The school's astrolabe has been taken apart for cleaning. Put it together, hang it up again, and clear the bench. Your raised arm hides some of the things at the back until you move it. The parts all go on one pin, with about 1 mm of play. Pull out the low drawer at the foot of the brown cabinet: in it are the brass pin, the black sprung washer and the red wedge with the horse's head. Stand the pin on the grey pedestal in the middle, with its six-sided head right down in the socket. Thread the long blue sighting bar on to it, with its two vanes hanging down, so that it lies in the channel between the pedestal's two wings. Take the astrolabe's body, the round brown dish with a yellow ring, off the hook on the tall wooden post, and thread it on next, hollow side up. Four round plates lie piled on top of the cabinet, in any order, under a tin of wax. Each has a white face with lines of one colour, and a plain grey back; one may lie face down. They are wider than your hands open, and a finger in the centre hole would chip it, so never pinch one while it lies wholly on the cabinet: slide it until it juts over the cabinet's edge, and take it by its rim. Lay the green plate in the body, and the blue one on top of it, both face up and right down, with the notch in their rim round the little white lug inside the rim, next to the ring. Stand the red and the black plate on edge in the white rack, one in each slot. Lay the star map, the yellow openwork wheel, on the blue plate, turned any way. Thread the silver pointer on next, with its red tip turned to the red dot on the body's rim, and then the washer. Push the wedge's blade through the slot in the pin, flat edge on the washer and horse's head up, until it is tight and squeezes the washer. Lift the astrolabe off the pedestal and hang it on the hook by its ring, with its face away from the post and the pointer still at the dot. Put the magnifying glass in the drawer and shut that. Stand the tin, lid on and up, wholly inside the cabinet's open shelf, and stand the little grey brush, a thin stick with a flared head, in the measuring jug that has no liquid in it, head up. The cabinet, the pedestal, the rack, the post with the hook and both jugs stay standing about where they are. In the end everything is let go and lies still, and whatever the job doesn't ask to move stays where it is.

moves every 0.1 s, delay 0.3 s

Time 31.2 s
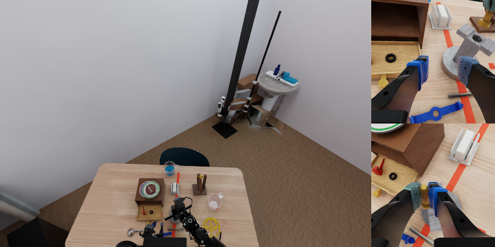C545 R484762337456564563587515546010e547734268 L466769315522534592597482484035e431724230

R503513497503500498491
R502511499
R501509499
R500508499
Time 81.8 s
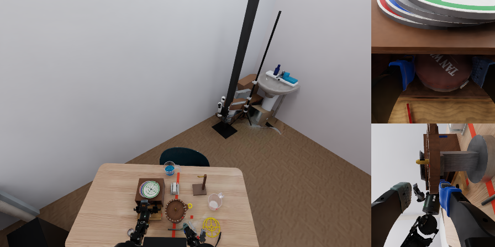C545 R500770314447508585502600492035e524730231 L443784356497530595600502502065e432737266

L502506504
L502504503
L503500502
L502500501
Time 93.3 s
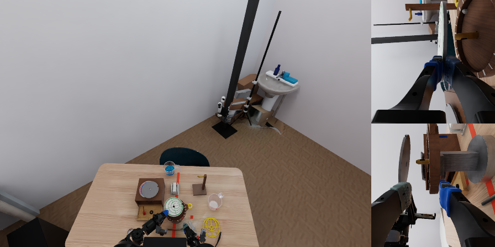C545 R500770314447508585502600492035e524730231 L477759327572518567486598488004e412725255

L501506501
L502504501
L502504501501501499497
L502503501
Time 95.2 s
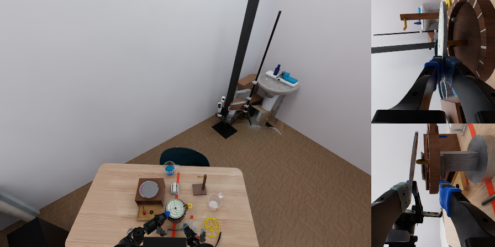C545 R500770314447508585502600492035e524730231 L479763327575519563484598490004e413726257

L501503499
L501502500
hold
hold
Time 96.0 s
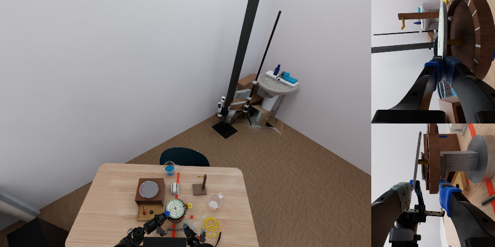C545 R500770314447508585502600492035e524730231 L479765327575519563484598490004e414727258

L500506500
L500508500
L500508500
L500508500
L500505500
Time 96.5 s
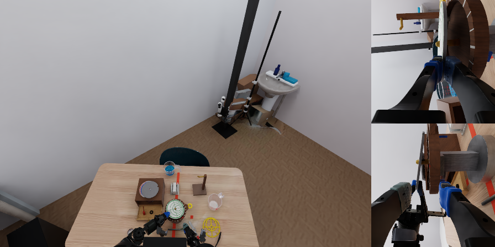C545 R500770314447508585502600492035e524730231 L479767327575519563484598490004e414727258

L500503500
L500499500500500500514
L500497500500500500509
L496497498500500500506
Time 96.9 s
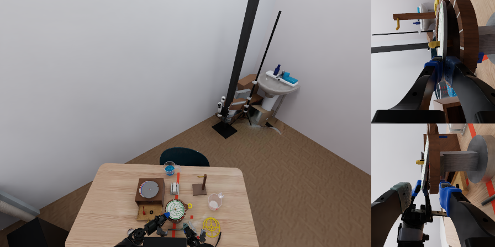C545 R500770314447508585502600492035e524730231 L478769327575519563484598490004e415728258

L493499495
L490501493
L489502492
L492501494
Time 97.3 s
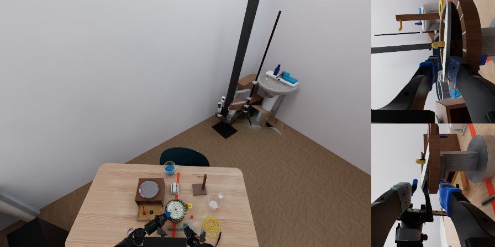C545 R500770314447508585502600492035e524730231 L479768327576517563485598491012e415728258

L494500495
L493499495
L492499495
L492499494
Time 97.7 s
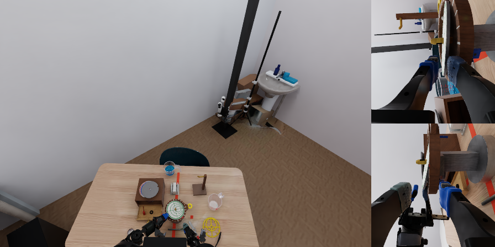C545 R500770314447508585502600492035e524730231 L476768325576517563485598491012e413726257

L492499494
L494500495
L496501497
L498500499
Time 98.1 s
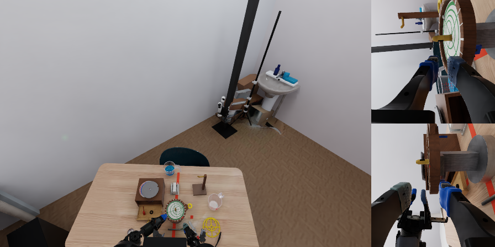C545 R500770314447508585502600492035e524730231 L474767323576517563485599491012e412725256

L498501500
L498501500
L498501499
hold
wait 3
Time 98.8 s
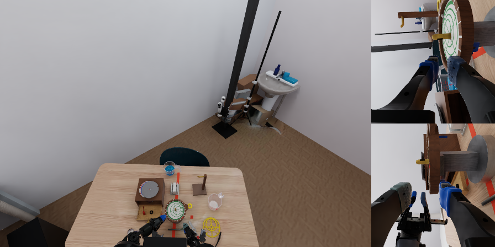C545 R500770314447508585502600492035e524730231 L473767322576518563485598490012e411724255

L494500505500495500520
L488501509501490499520
L481502514502485499512
L477504516501481499500
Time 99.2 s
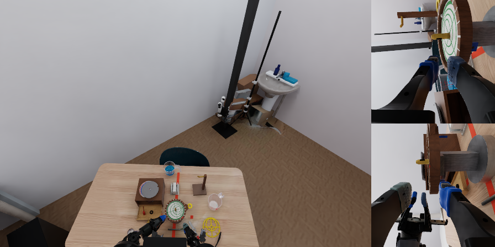C545 R500770314447508585502600492035e524730231 L473767323575518564485598490016e411724255

L476504517501480498500
L477503516501480497500
L477504516501480498500e517510490
L477503517502480498500e519511491
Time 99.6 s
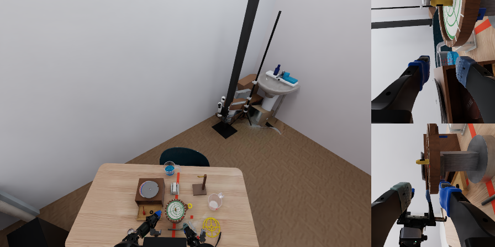C545 R500770314447508585502600492035e524730231 L464767329560515578487599490032e412724253

L477504516501479497500
L478505515501480498500
L487503510501488499500
L490502509501490499500
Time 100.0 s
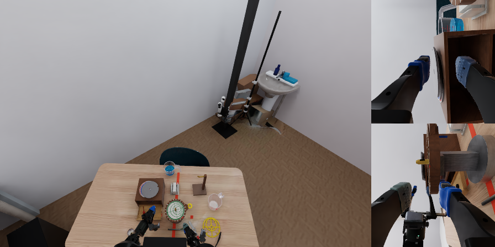C545 R500770314447508585502600492035e524730231 L454768336536512593493599490032e417727250

L488500511501489499500
L489500511501490498500
L492500509501492499500
L495500506501495499500
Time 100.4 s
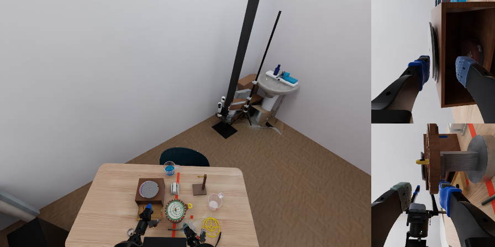C545 R500770314447508585502600492035e524730231 L447769339518511598496599490032e421730249

L496500506501496499500
L495501506501495500500
L494500506501494500500
L495499506501494499500
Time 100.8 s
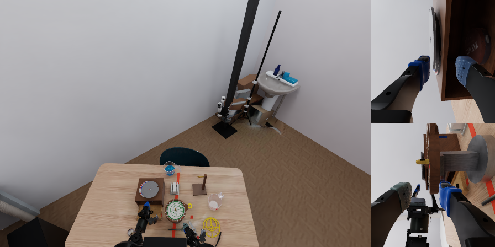C545 R500770314447508585502600492035e524730231 L443770342509510599498600490032e424732250

L495499506501495499500
L497500505501497500500
L499500503
L501499502
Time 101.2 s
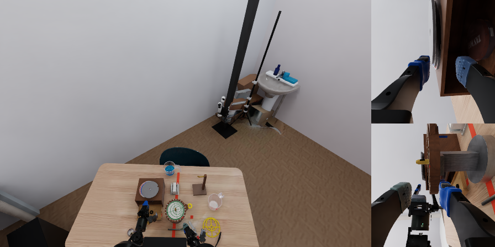C545 R500770314447508585502600492035e524730231 L441770343501509600500600491032e425732251

L501499502
L501499502
L501499502
hold
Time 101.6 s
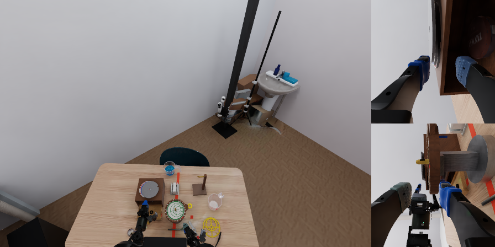C545 R500770314447508585502600492035e524730231 L440770344500509600499600491032e426733251

hold
hold
hold
L500500510
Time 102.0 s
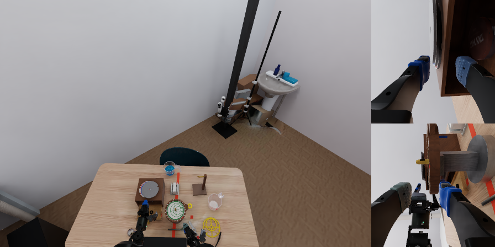C545 R500770314447508585502600492035e524730231 L440770344500508600500600492032e426733252

L499500520
L499498531500500499500
L499498536
L500497536
L500497533
L502502520
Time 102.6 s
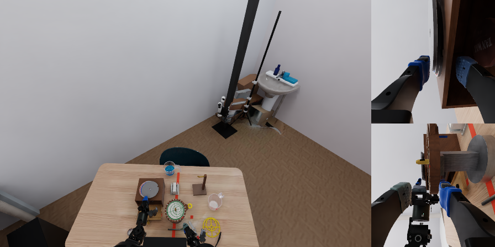C545 R500770314447508585502600492035e524730231 L439770354499509600500600491032e428735259

L502506509
L502510502
L502514500
L501509487
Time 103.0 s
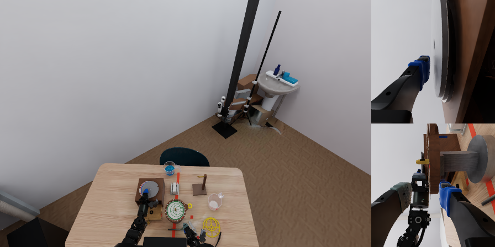C545 R500770314447508585502600492035e524730231 L438770362499507600500600493032e430736266

L501508474496499501500
L501507463497500501500
L500508459497500501500
L498504472497500501518
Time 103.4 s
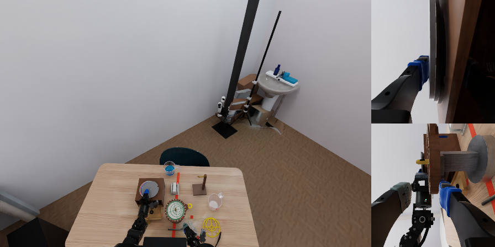C545 R500770314447508585502600492035e524730231 L440771359498505600501600495033e430736265

L499501486497501500517
L498494496498501500510
L498491498e499498493
L498494490e499497487
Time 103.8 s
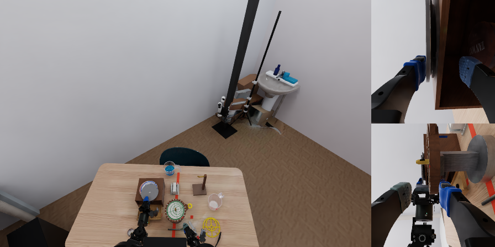C545 R500770314447508585502600492035e524730231 L441772350499507600501600493045e429735257

L499499482
L501503483
L503502486500500501480
L504499489502500501480
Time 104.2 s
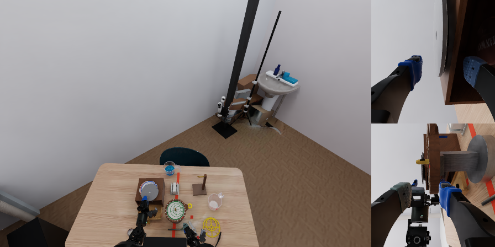C545 R500770314447508585502600492035e524730231 L440769347499508600501600492050e428734254

L506499489502500500488
L504500492
L506500495502501499500
L508499498503501500500
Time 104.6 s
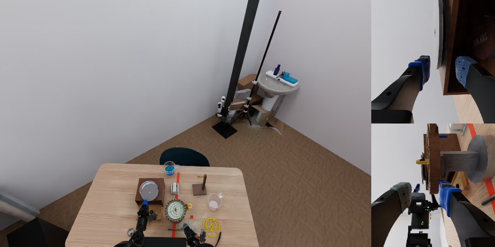C545 R500770314447508585502600492035e524730231 L440769344498506600499600494031e428734250

L509500499502500500500
L509499500503500499500
L507499500
L504501500
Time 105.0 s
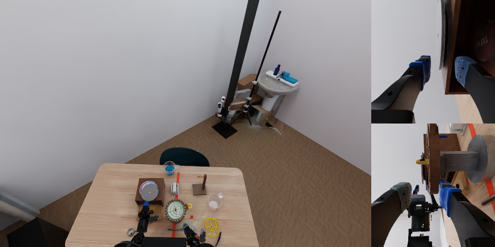C545 R500770314447508585502600492035e524730231 L442768342499502600499600498030e429734249

hold
hold
hold
L493503503496500500500
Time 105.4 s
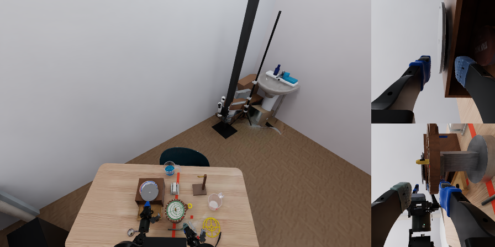C545 R500770314447508585502600492035e524730231 L444768342499500600500600500030e430734250

L485506507492500500500
L487503519493501500500
L489499531497500501500
L495497537
L497497538
L499501524
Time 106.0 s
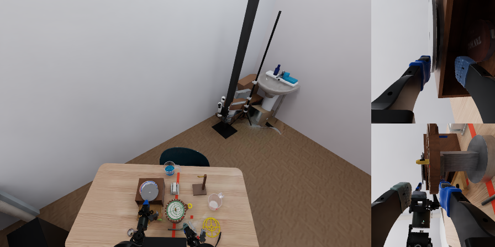C545 R500770314447508585502600492035e524730231 L441770348499509600501600491030e429735254

L501505511
L501511502
L502514499
L501511491
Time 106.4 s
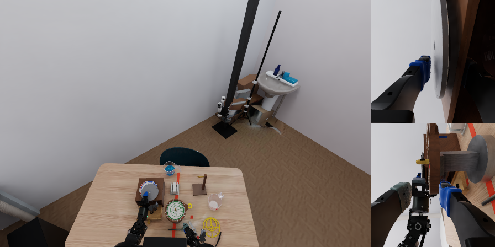C545 R500770314447508585502600492035e524730231 L439771358498508600500600492030e430736262

L501510482497501500500
L501509475497501501500
L500510472496500501500
L499506480496500501520
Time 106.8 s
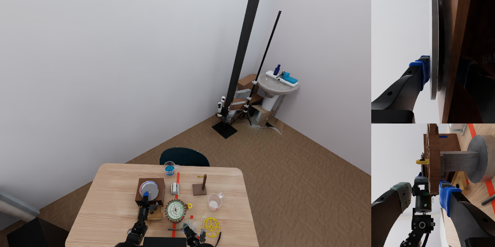C545 R500770314447508585502600492035e524730231 L440771356498504600501600496030e431736262

L498501488496500501520
L498495495498500501512
L499489498
L497494490
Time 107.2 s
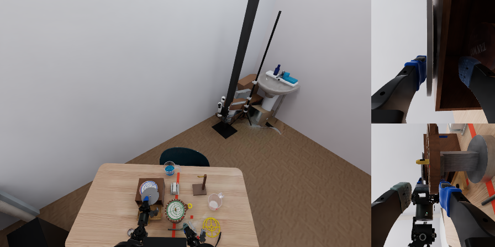C545 R500770314447508585502600492035e524730231 L440773350499508600501600492049e430736257

L497498483
L497503484
L501501487500500500479
L503497489502500500479
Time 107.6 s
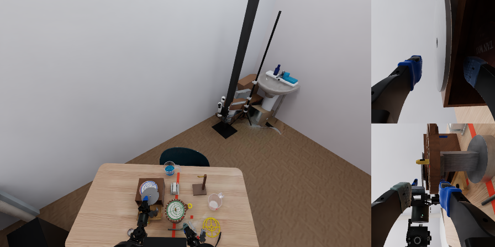C545 R500770314447508585502600492035e524730231 L441769348499507600501600493050e429735254

L504498489502500500488
L503500491
L504500495501500500500
L506499498503501500500
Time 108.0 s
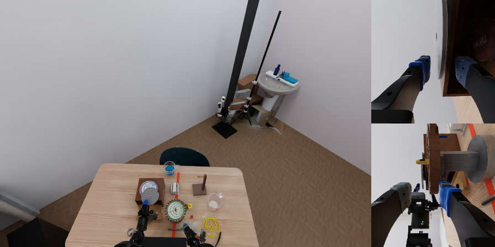C545 R500770314447508585502600492035e524730231 L441769344499505600500600495030e428734251

L508499499503501500500
L508500500502500500500
L506498501
L503499501
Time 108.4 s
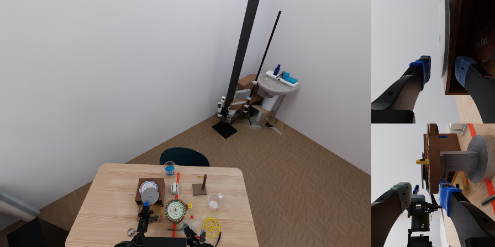C545 R500770314447508585502600492035e524730231 L442768342499502600500600498030e429734249

hold
hold
hold
L501500499501500500486
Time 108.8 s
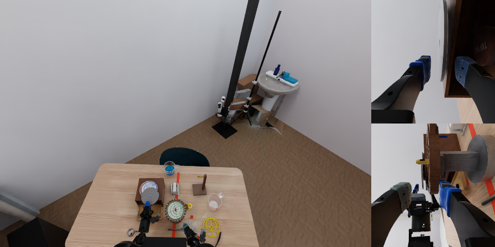C545 R500770314447508585502600492035e524730231 L444768342499501600500600499030e430734250

L503500498501500500486
L502501498500500500476
L501501499500500500483
L500500499500500500495
hold
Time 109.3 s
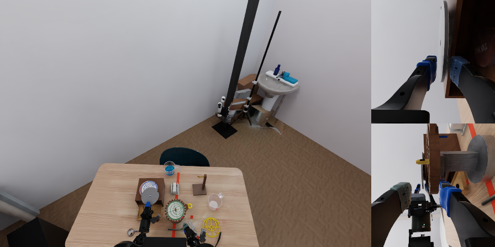C545 R500770314447508585502600492035e524730231 L445768342499500600500600500011e431734250

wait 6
L500488494
L500477489
L510473492497497494497
L516477497493494489497
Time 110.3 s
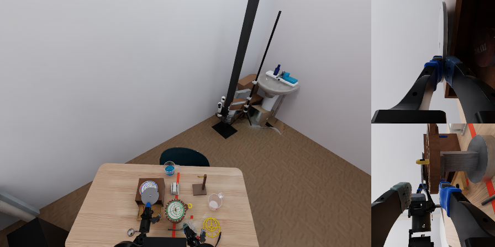C545 R500770314447508585502600492035e524730231 L445766342498500600501600500003e431734248

L526477504493493484497
L531480508492493482497
L532481512492495481497e519510513
L532478517494496480497e518511520
